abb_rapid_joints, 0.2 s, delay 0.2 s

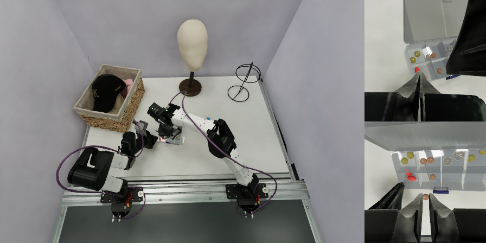R joints 53 133 119 -65 8 70, 285 99 57, 23 8 -97, -28 -95 -15, 9. L joints -16 83 10 53 22 -15, 289 149 40, 74 -59 -32, -48 -80 36, 0. Camera -170 16 945, 53 -1 -85, -3 -100 0
T_ROB_R: MoveAbsJ [53.3,132.7,118.9,-64.6,8.3,70.0], vmax, fine, tool0;
T_ROB_R: g_MoveTo 9.4;
T_ROB_L: MoveAbsJ [-15.9,82.9,9.7,53.3,21.7,-15.2], vmax, fine, tool0;
T_ROB_L: g_MoveTo 0.0;

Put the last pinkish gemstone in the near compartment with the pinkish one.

T_ROB_R: MoveAbsJ [53.3,133.5,120.6,-64.3,10.5,71.6], vmax, fine, tool0;
T_ROB_R: g_MoveTo 0.0;
T_ROB_L: MoveAbsJ [-15.5,83.2,9.2,50.2,22.7,-15.4], vmax, fine, tool0;
